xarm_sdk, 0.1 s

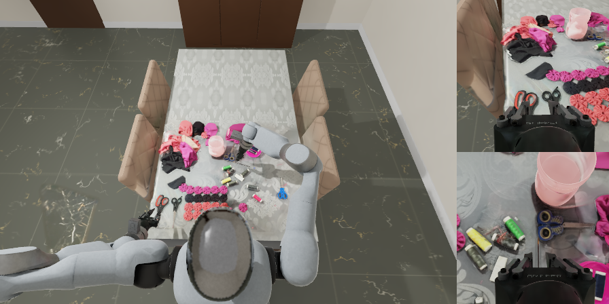R 614 -59 65, 6 20 -98, 95 -31 0, 23. L 278 341 132, 74 -12 -67, -17 -99 0, 33. Camera -81 -20 1306, 51 1 -86, 2 -100 0
right.set_servo_cartesian([613.8, -59.2, 65.0, -179.9, -12.1, 72.2])
right.set_gripper_position(193)
left.set_servo_cartesian([278.3, 341.2, 131.6, -179.6, -48.3, -9.9])
left.set_gripper_position(278)

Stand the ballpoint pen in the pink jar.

right.set_servo_cartesian([615.4, -60.5, 66.1, -180.0, -12.0, 72.0])
right.set_gripper_position(190)
left.set_servo_cartesian([278.4, 341.2, 131.7, -179.6, -48.4, -9.9])
left.set_gripper_position(286)
